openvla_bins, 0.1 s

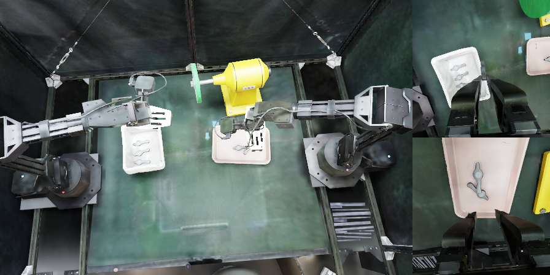R 168 2 1005, 6 34 94, -3 -94 34, 32. L -170 -51 894, 7 2 100, 100 5 -7, 8. Camera 1044, -1 -32 -95

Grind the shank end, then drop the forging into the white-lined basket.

125 129 130 129 129 127 138 119 135 131 121 133 122 0
